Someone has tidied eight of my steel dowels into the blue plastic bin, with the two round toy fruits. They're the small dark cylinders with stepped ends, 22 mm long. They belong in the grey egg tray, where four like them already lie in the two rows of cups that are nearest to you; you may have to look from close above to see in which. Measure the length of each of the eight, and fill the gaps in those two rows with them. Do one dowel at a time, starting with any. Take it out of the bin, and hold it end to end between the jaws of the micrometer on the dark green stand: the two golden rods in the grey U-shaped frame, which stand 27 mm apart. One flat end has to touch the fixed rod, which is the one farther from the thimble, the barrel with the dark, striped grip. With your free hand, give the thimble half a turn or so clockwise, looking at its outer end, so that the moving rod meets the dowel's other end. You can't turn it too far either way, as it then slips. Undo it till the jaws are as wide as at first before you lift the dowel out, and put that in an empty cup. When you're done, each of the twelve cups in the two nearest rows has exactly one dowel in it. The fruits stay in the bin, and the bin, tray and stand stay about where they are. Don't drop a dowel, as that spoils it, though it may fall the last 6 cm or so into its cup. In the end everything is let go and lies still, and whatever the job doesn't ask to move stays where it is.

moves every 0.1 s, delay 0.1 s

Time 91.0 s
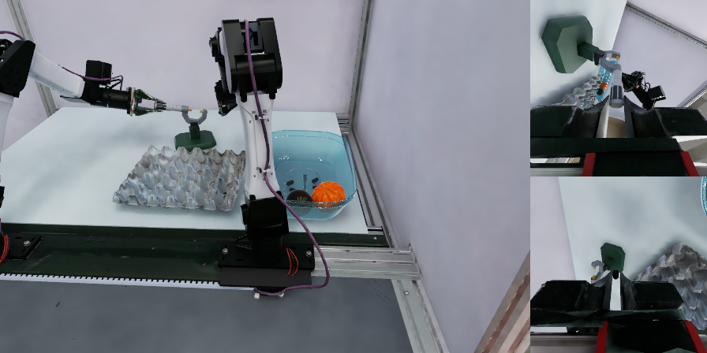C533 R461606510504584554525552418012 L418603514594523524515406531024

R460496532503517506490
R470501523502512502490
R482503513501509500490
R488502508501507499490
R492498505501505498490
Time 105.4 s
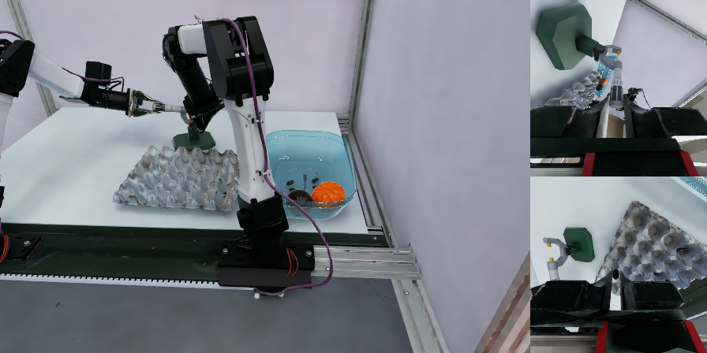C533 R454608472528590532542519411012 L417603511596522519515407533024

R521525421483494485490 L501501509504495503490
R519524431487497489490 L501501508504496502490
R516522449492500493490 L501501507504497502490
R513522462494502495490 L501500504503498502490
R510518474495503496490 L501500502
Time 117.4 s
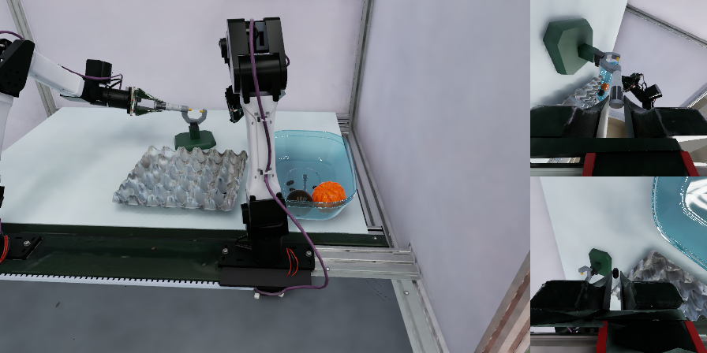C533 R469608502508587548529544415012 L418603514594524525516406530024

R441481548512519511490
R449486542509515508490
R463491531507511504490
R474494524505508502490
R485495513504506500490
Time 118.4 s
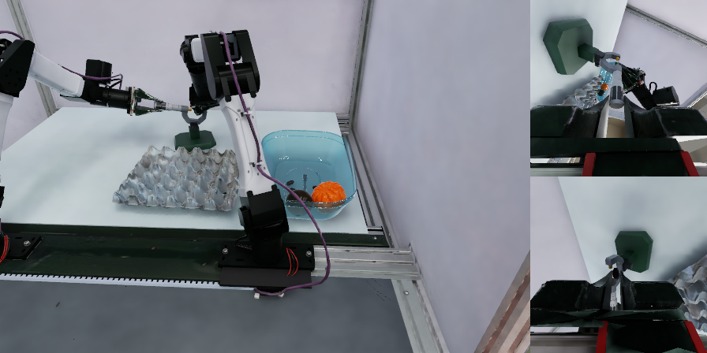C533 R445612520507584554512553416012 L418603514594524525516406530024

R498487502503502499490
R499487501503502499490
R499486500503502499490
R499486500503502500490
R499486500503502500490
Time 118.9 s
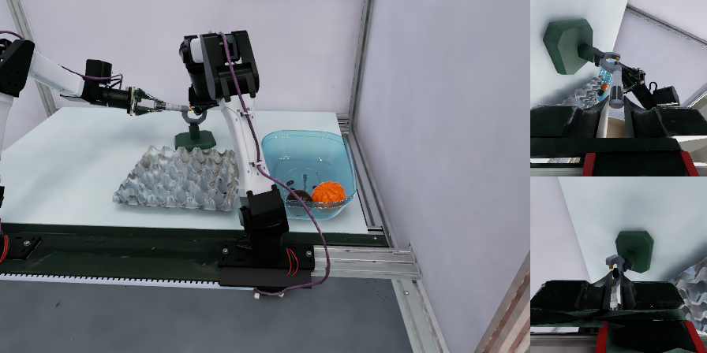C533 R445612521508584554511553416012 L418603514594524525516406530024

R499486500
R499487500
R500489500
R501492499
R501494499
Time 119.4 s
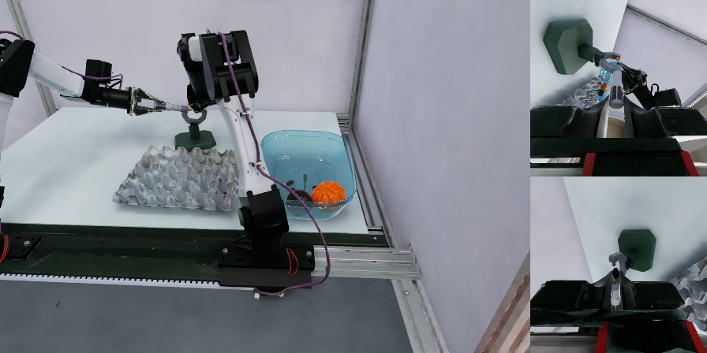C533 R444610521509583555510554416012 L418603514594524525516406530024

R501494499
R500494499
R500494499
R500494500
R500495500
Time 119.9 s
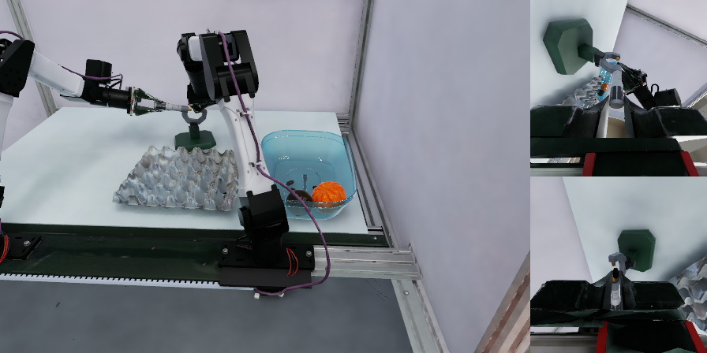C533 R444609521509583555510554417012 L418603514594524525516406530024

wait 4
R500503502
R499504505
R498506506
R497508507
R498511506
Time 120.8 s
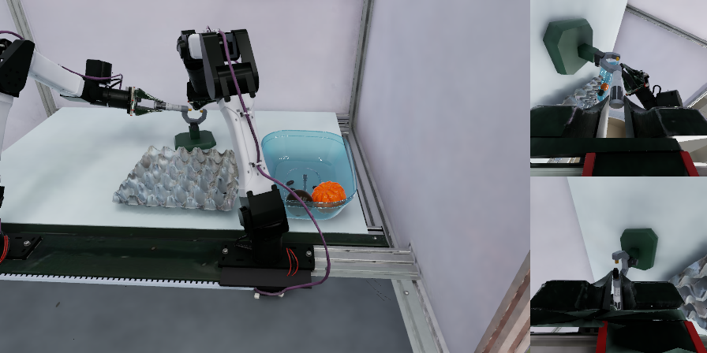C533 R444607521508582557510556418012 L418603514594524525516406530024

R498514506
R498515506
R498516506
R498517505497500499490
R498518505497500499490
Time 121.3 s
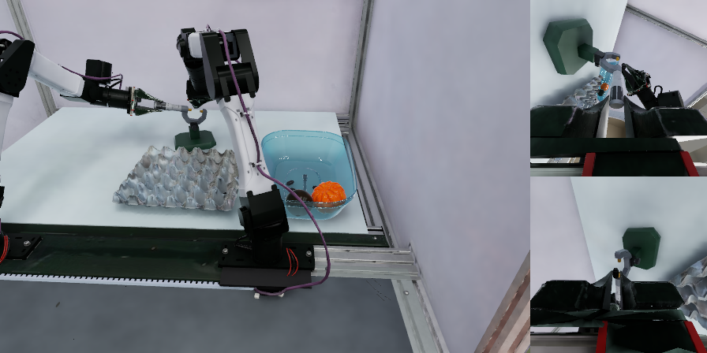C533 R444606522508582557509557418012 L418603514594524525516406530024

R498518505497500499490
R499522503496500498490
R499522502496500498490
R500515501497500499490
R500504501
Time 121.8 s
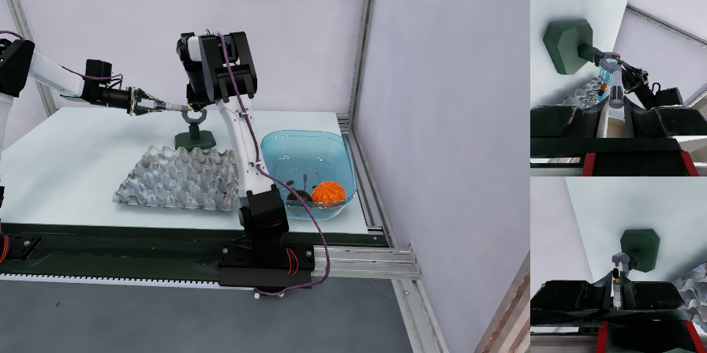C533 R443612523509583554510554416012 L418603514594524525516406530024

R500496501
R500495501
R500496500
R501498499
hold
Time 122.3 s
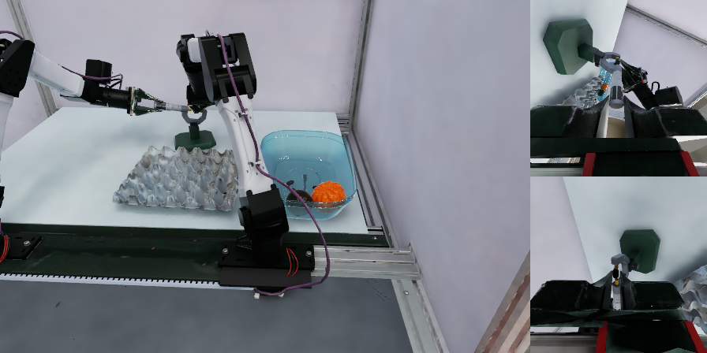C533 R443612523509583555510554416012 L418603514594524525516406530024

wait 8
R501499499
R502499500500501499490
R504500500
R505500500501501498490
R506500502 L500501499512503503490
R505499501 L500500499525506506490
R505498502 L500500499547512511490
R504498502 L500500499564516516490
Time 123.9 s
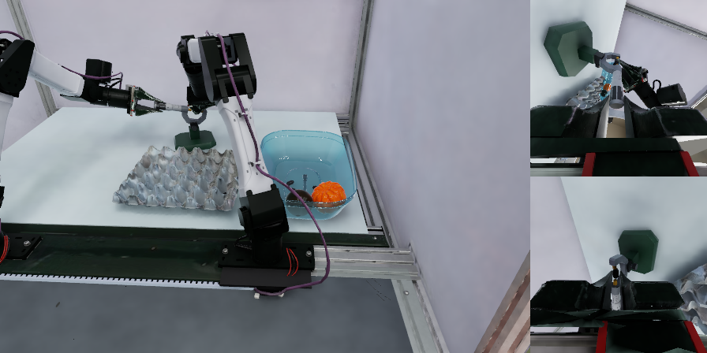C533 R443612523509584554510553416012 L418603514594524524520403516024

R504498502 L500500499577520519490
R504497502 L500499499583521520490
R504497502 L500499500587522521490
R504497502 L500499501588523521490
R503496503 L500498500589523521490
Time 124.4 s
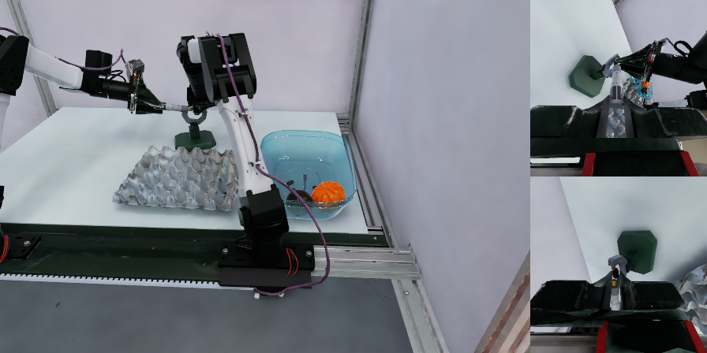C533 R444613522510584554511553416012 L418604513594524524534435432024

R502495503 L500498500589523521490
R502495503 L500497500588523521490
R502496502 L500497500586524520490
R501498502 L500497500580523519490
L500497499574522517490
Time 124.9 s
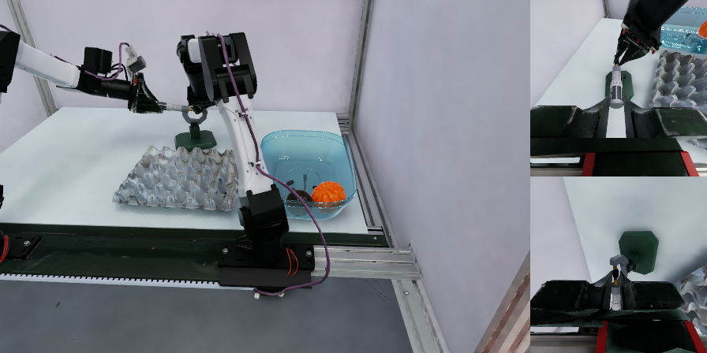C533 R444612523510583555511555417012 L417606513594526524516528405024

L500497498568520515490
L500497497563519514490
L500497497557517513490
L500498497553516512490
R499501500 L500498496550515511490
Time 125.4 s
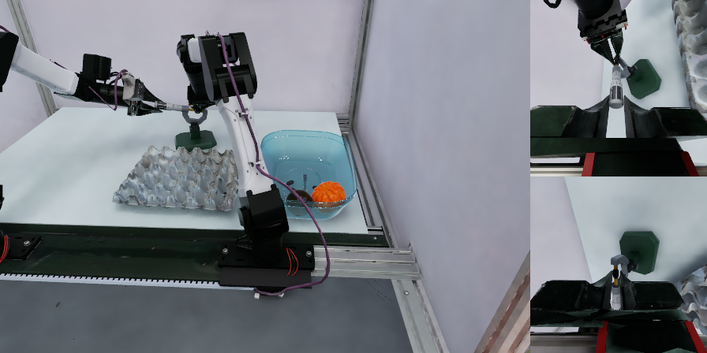C533 R444611523511582556511555417012 L417606515594527523490583445024

R497501499 L500498495548514511490
R496500498 L500498495545513510490
R495501498 L500499495542513509490
R495501498 L500499495530510506490
R495501498 L500499495520508503490
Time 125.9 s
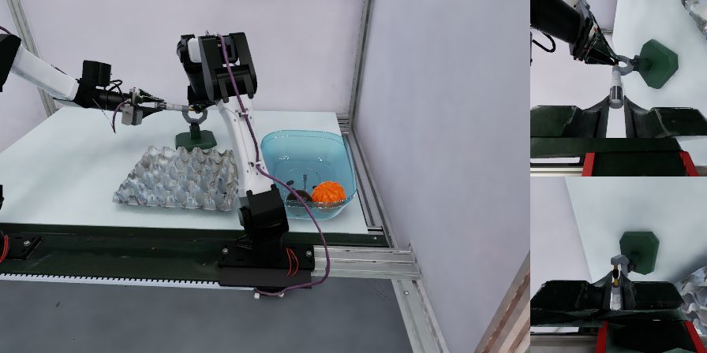C533 R444611523511582556511555417012 L417606516593528524473596491024

R495501498 L500500494512506501490
R495501498 L500500494508505500490
R496501498 L499501494506505499490
R497501499 L499501494505504499490
R498501499 L500501495503504498490
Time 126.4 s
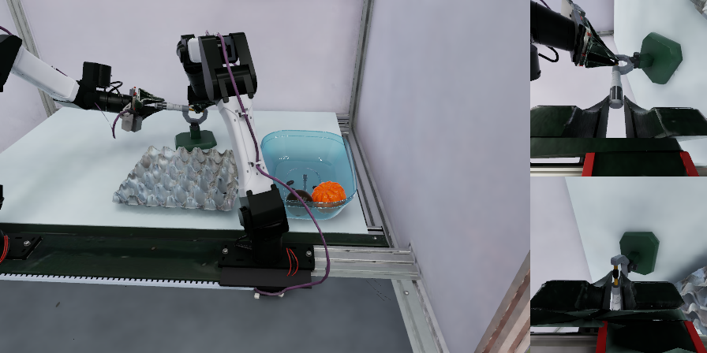C533 R444611523511582556511555417012 L417606516593528525471596500024

R498501499 L500500495501504498490
L500500495500504498490
L500500496499503498490
L500500496499503498490
L500500496498503498490
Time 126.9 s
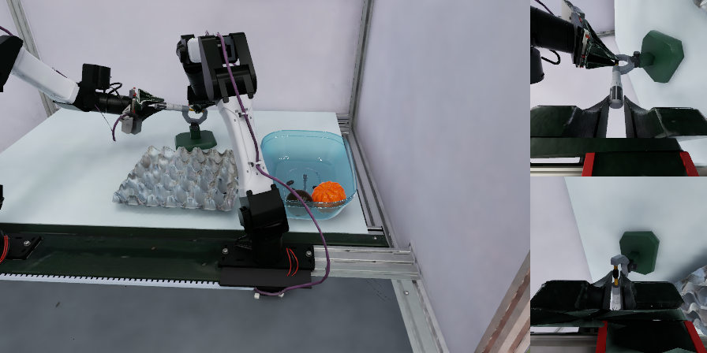C533 R444611523511582556510555417012 L417606516593527525471596504024

L500500496498503499490
L500500496498502499490
L500500496498502499490
L500500496498502499490
L501500497
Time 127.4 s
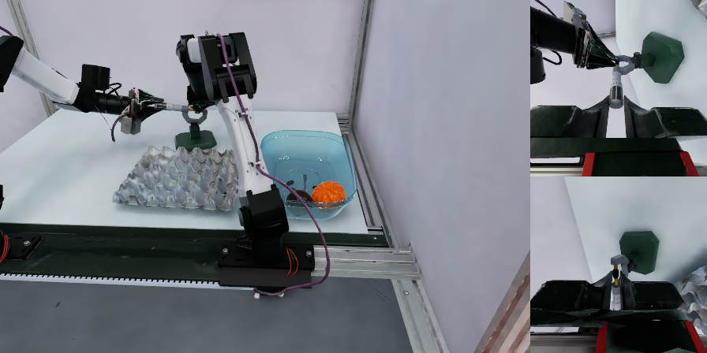C533 R444611523511582556510555417012 L417606516594526524472596504024

L501500498
hold
hold
hold
R499500500 L501500499485497497490
R498500500499499501490 L501500499471493494490
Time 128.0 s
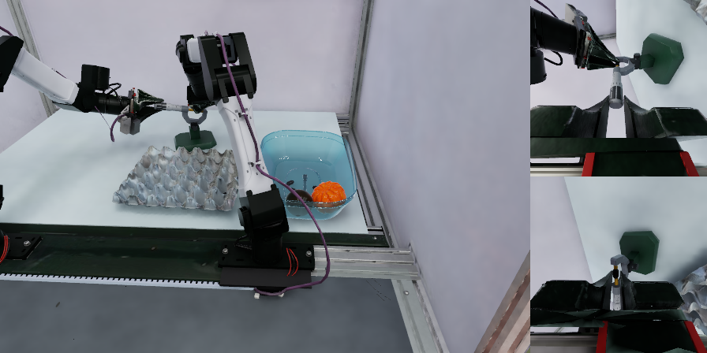C533 R444611523511582556510555417011 L417606515594526523473596503024

R498500500 L500500499449488488490
R498500500 L500500499433483485490
R498500500 L500500499421480483490
R498502500 L501500499415478483490
R498503500 L500499498412476482490
